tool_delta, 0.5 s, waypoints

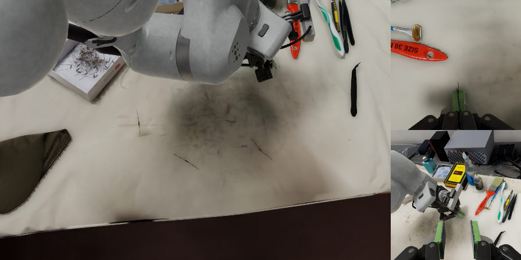R 320 525 385, -57 53 63, 81 27 52, 35. L 164 825 494, 44 89 10, 15 4 -99, 0. Camera 841, 2 92 39, 100 -2 0

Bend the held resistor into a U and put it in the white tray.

R493488537537535482499 L545520424508507454499
